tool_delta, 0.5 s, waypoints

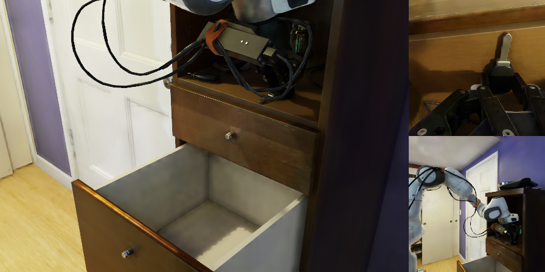R 146 274 752, 32 91 27, -65 0 76, 32. Camera 512, 0 45 90, 100 0 0

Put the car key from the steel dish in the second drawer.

R554515442503507506468
